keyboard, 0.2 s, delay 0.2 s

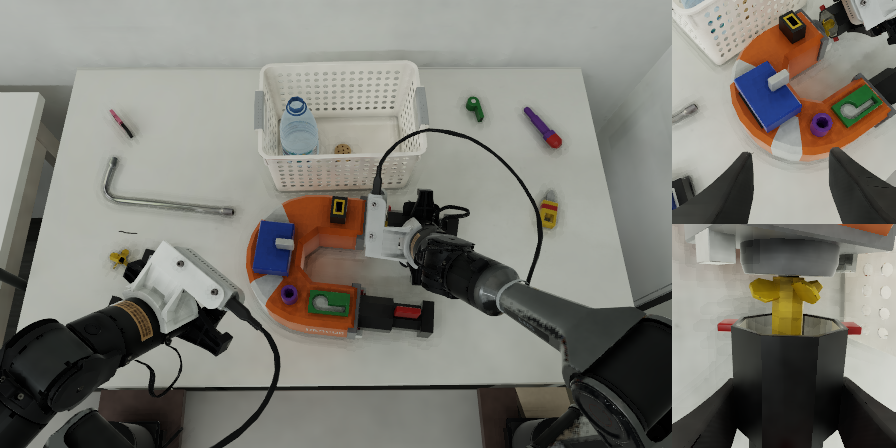R 134 801 327, -4 82 57, 7 -57 82, 50. L -140 627 179, 43 73 53, 78 -1 -63, 41. Camera 856, 1 92 39, 100 -1 0

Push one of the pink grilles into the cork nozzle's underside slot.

R> a2 x14
